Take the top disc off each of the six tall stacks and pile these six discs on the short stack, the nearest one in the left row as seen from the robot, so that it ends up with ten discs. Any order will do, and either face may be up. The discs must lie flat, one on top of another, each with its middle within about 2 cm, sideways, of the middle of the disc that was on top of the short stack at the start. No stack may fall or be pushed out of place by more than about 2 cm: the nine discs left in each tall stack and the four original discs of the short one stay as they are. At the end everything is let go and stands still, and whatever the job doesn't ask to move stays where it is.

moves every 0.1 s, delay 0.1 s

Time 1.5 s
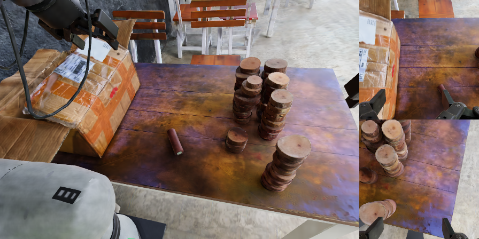C550 R584580319505597525600494503088e571513182 L446562364512588545598498478088e427514213

R482504496497497503500
R483504496497497503500
R485503497497498503500
R487503498497498503500
R489502499498499503500
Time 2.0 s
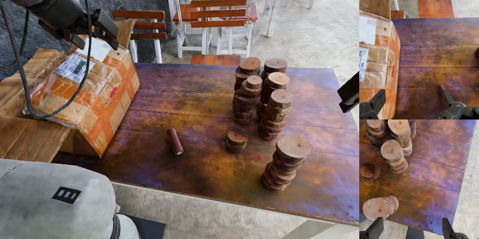C550 R582581318504597523600495506088e573513182 L446562364512588545598498478088e427514213

R490501500498499502500
R490501500498499502500
R491501500499499503500
R492500500
R495499500
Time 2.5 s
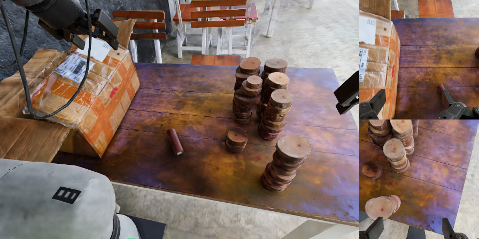C550 R580582317502598522600496506088e573513182 L446562364512588545598498478088e427514213

R498498500
R499498500
R500498501
R500498501
hold
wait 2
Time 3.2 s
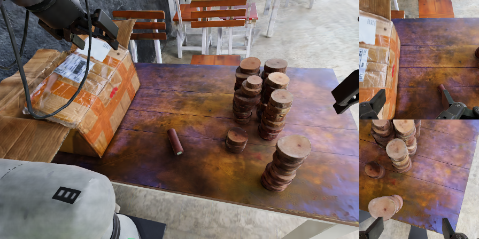C550 R579582318502598522600497507088e573513182 L446562364512588545598498478088e427514213

hold
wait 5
R496504499499492499500
R491508499498485498500
R487512498497479497500
R486514498496476497500
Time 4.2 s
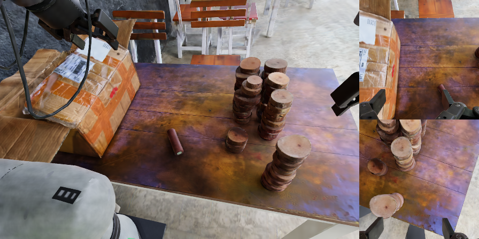C550 R577582317500598521599497516088e575512183 L446562364512588545598498478088e427514213

R487516498496475496500
R489516499497475496500
R491516499497475495500
R492516501498475494500
R493516502499474494500
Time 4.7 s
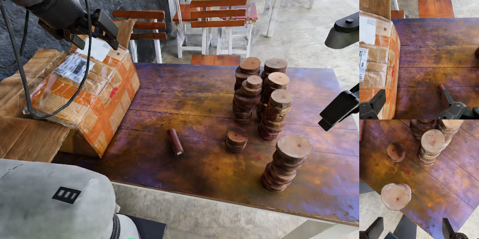C550 R570588315495599513587498550088e583508187 L446562364512588545598498478088e427514213

R493516502499474494500
R492516502499474494500
R492517502499474494500
R492517502499474494495
R492517503499474494495
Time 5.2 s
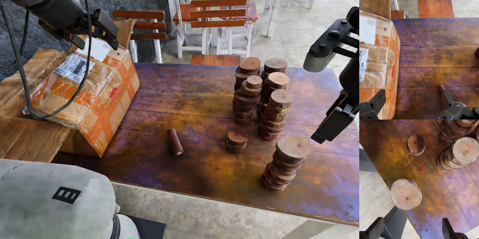C550 R565592314495600508567497574088e589504192 L446562364512588545598498478088e427514213

R492516503499474495500
R491516503499474495500
R496511504500482496500
R496510504500483495500
R497508505501484495500
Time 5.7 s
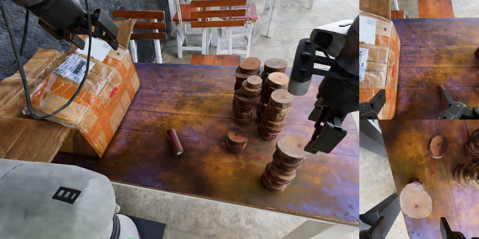C550 R560597313496600503542499591083e593500199 L446562364512588545598498478088e427514213

R497508505501484496500
R499506505501488496500
R500506505501489496500
R499506506501489496500
R498506506501487496500
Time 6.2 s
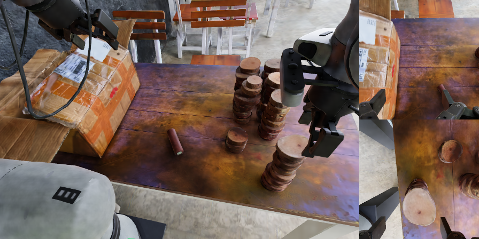C550 R557600313497600500525500597083e594497204 L446562364512588545598498478088e427514213

R498507505501486497500
R500506506502490497500
R502504506502494497500
R504502506503497497500
R504501506503498497500
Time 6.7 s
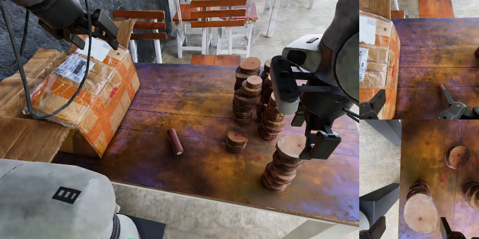C550 R556602313498600499515501599083e595496207 L446562364512588545598498478088e427514213

R504500506503498498500
R504500506503498498500
R503501504502499498500
R502501502
hold
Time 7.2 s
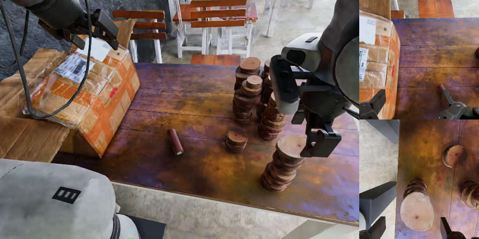C550 R557601314500600501513499599083e595496207 L446562364512588545598498478088e427514213

hold
hold
hold
R501508501502501499500
R503515503504501497500
R503521502504501497500
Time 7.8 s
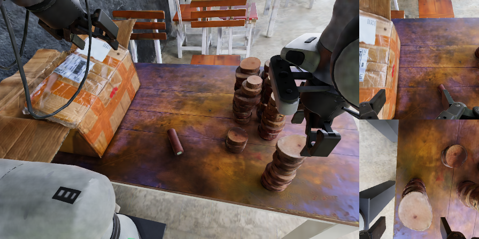C550 R557602315501600503513497599083e595495208 L446562364512588545598498478088e427514213

R502523500503501497500
R501520499502501498500
R501517499
R502511499
R502506499
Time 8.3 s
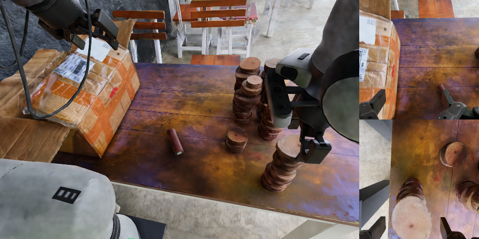C550 R557609316502600505512495599083e594494210 L446562364512588545598498478088e427514213

R502503499
R502501499
R503501499
R503501499
R504500499501501499460
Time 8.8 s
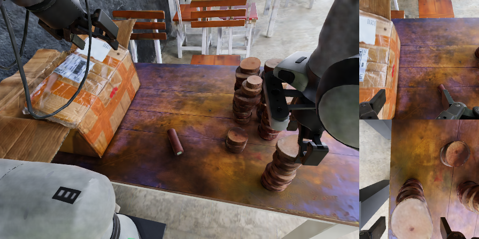C550 R557610316503600505513494599083e593494210 L446562364512588545598498478088e427514213

R503499500501500500460
R502499500500500500460
R501498500500500500460
R500499499500499500460
R500499499500499500460
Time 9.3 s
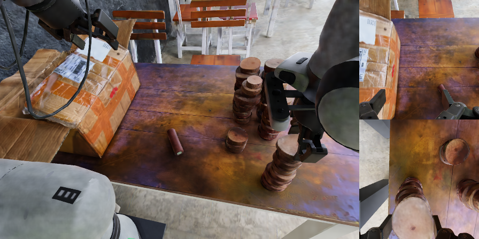C550 R557610316504600506514494599063e593494210 L446562364512588545598498478088e427514213

R500499499500499500460
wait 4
R500496499
R500494499
R500487499
R500480499
R500471499
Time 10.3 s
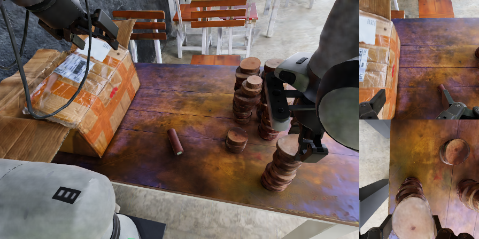C550 R558610316504600506513494599063e593494210 L446562364512588545598498478088e427514213

R499465500
R498471500
R498480500
R497489499
R497494499
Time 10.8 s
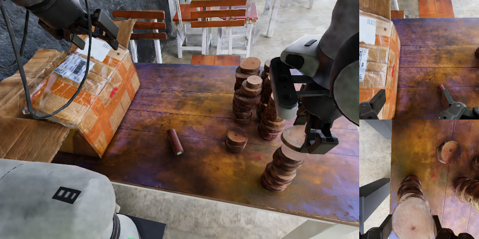C550 R558602316504600507513493599063e594497205 L446562364512588545598498478088e427514213

R497496499
R497496499
R497496499
R496496500
R496497500
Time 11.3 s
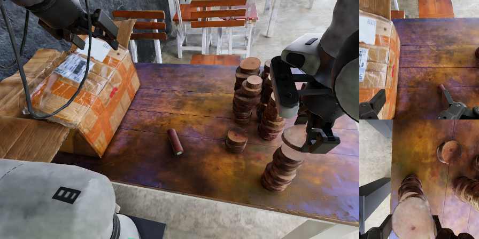C550 R559601316505600506513493599063e595497205 L446562364512588545598498478088e427514213

R496499499
R496500499
R497501498
R497501499
R498501499
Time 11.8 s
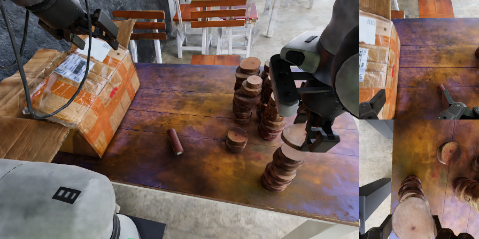C550 R558600316504600506513494599063e595497205 L446562364512588545598498478088e427514213

hold
hold
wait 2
R492501510499495501490
R484501520498490501490
R476501532498488501490
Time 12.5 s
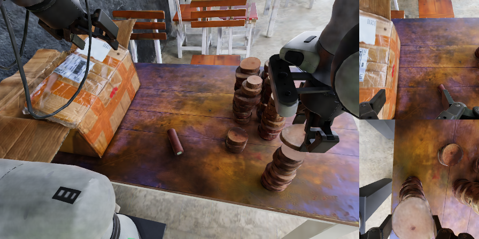C550 R556600316503600506509494599063e594496208 L446562364512588545598498478088e427514213

R470503542497488501490
R469507546496489500490
R468509549496489500490
R468511550496489499490
R468510551496489500490
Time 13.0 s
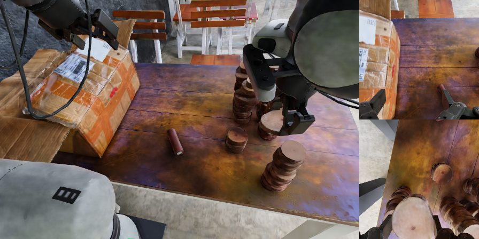C550 R547598326501600505494495600063e591490220 L446562364512588545598498478088e427514213

R477509539497492500490
R478515538497492500490
R478520539497491500490
R476523540498490500490
R481536533498491500490
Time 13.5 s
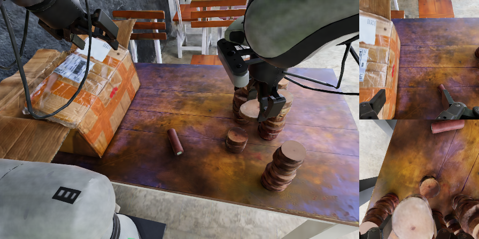C550 R537600338500600502482498598063e584487237 L446562364512588545598498478088e427514213

R487547526498491500490
R494551518498493500490
R498554513498495500490
R500552510
R501543507
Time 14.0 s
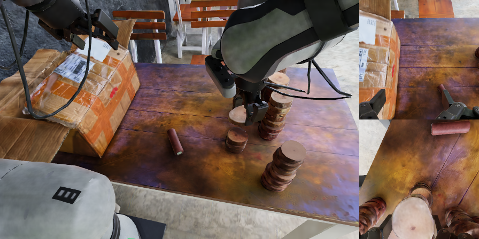C550 R533614344500600500472500596063e577487251 L446562364512588545598498478088e427514213

R501540505
R502535504
R502532503
R502526502
R503524502
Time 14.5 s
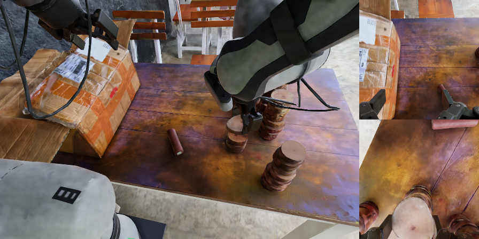C550 R532625345500600499472501596063e572488259 L446562364512588545598498478088e427514213

R503522502
R503521502
R503521501
R503519501
R503519501
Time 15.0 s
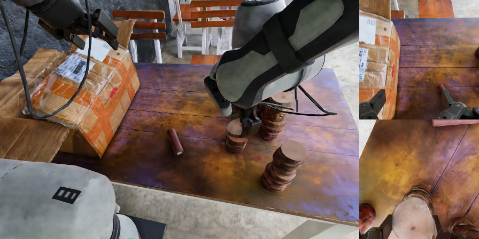C550 R532629346500600499472501596063e571489262 L446562364512588545598498478088e427514213

R503520501
R503518501
R503516501
R503513501
R503512501
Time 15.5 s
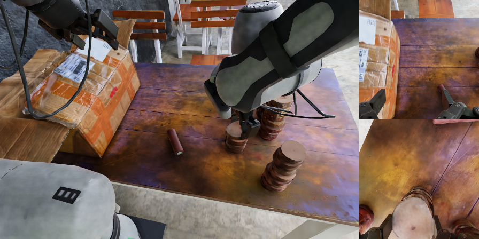C550 R532631346500600499472501596063e570490264 L446562364512588545598498478088e427514213

R503510501
R502507501500500500520
R501503500500500500520
R500500500500500500520
R500498500501500500513
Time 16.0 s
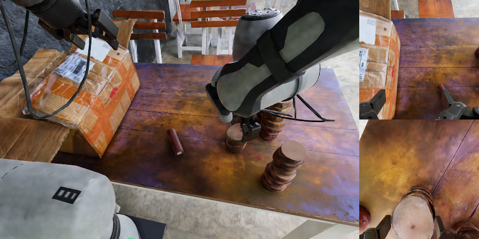C550 R533634346500600500472500596082e569490266 L446562364512588545598498478088e427514213

R500498500
R500498500
R500498499
R500498499
R500498499
R500498499
R500498499
R500498499
R501498499
R501498499
R501498499
R501487499
R501477499
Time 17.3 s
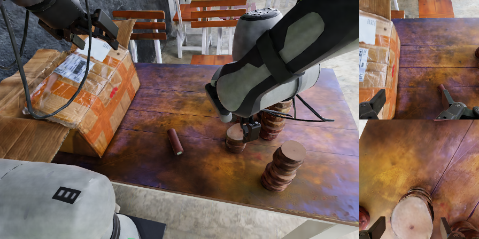C550 R533634346499600500471499596083e570490264 L446562364512588545598498478088e427514213

R501458498
R502443497
R502430498
R502423499499499498500
R516431505499494498500
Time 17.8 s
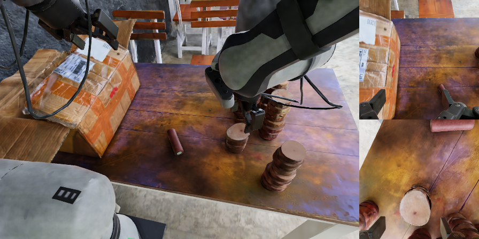C550 R532618346498600500471499596083e574487256 L446562364512588545598498478088e427514213

R530442511499489497500
R542466516498487497500
R550484520498487497500
R551496521498488497500
R537501516498491497500
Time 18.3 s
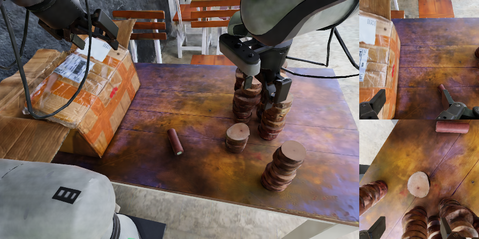C550 R545601349499600501458499591083e581486245 L446562364512588545598498478088e427514213

R532501515498492497500
R528501514498491497500
R528500515498491497500
R527500515497492497500
R523500514497494497500
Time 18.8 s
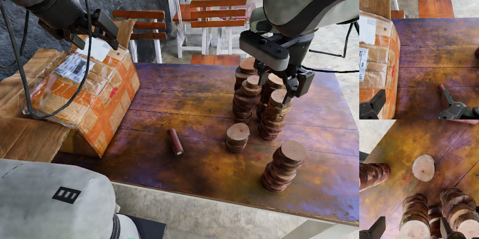C550 R553601352499600500451499587083e583486246 L446562364512588545598498478088e427514213

R520501514497494496500
R518501513498493496500
R517502513498493496500
R517503513497493496500
R517503514497494497500
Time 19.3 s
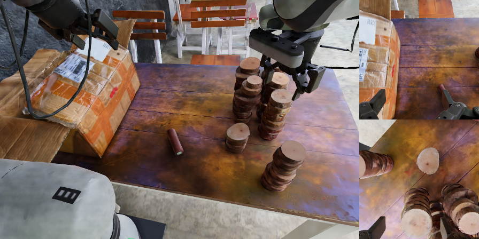C550 R558600353499600500444499583083e583486246 L446562364512588545598498478088e427514213

R517503514497494497500
R515503513497495497500
R512503512497497496500
R509503511497498496500
R508503511497498496500
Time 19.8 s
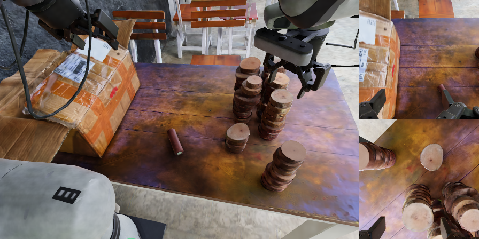C550 R561600354499600500440500580083e583486247 L446562364512588545598498478088e427514213

R508503511497498497500
R507503510497498497500
R506503510498499497500
R504503508
R502502504
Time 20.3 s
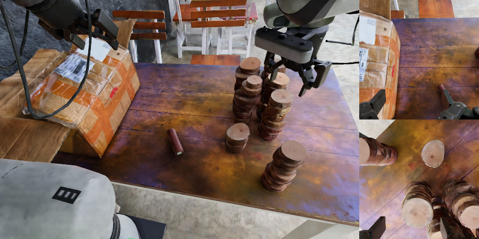C550 R563601356502600498440503580083e582486249 L446562364512588545598498478088e427514213

hold
R500498498
R500497498
R500497497
R500497497
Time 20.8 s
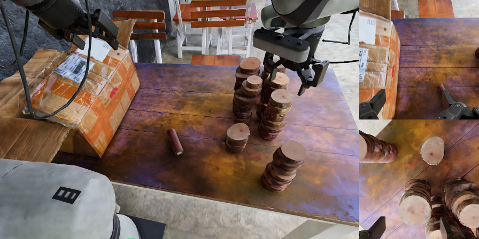C550 R563601357503600497439504579083e581487251 L446562364512588545598498478088e427514213

R500498497
R500498497
R499498497
R499498497
R500498497
R500499497
R500500497
R500501497
R500502498
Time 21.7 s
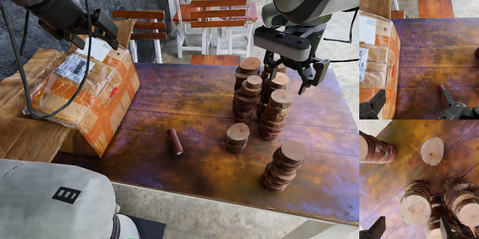C550 R563601357503600498439503579083e581487251 L446562364512588545598498478088e427514213

hold
hold
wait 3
R500508501
R499516502
R500522502
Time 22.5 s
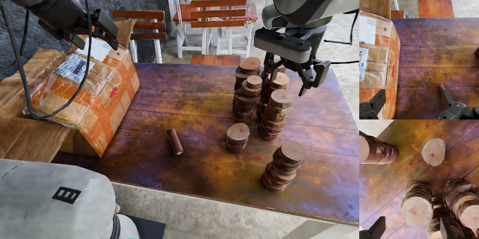C550 R563602356502600498439503579083e581487250 L446562364512588545598498478088e427514213

R500526502
R500525504
R501523505
R501518507
R501513508
